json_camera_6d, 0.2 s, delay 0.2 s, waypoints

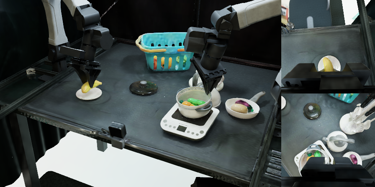R 222 -6 1121, -13 61 78, 90 -25 35, 2. L -197 -37 1291, -22 97 12, -85 -25 46, 27. Camera 656, -1 -87 -49
{"right": {"position": [0.222, -0.006, 1.121], "rotation": [-0.410, -0.750, 0.518, 0.903, -0.253, 0.349], "gripper": 0.002}, "left": {"position": [-0.197, -0.037, 1.291], "rotation": [-0.479, 0.000, -0.878, -0.850, -0.251, 0.464], "gripper": 0.027}}

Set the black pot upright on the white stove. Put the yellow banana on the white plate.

{"right": {"position": [0.224, 0.001, 1.124], "rotation": [-0.403, -0.759, 0.512, 0.903, -0.237, 0.359], "gripper": 0.000}, "left": {"position": [-0.202, -0.027, 1.303], "rotation": [-0.472, 0.008, -0.882, -0.850, -0.270, 0.452], "gripper": 0.000}}
